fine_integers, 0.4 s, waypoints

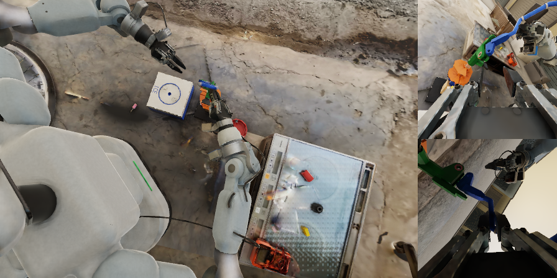R 471 83 491, 29 95 -11, -56 26 79, 10. L 431 223 431, 28 -91 -30, -64 -41 65, 35. Camera 319 -126 1253, 6 9 -99, 83 -56 0
47106,8265,49073,-3600,19399,15691,982,43104,22336,43116,18841,-5001,7512,3467

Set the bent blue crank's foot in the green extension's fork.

48532,9221,48632,-2854,21702,15294,0,43113,22335,43128,18843,-5000,7520,3395
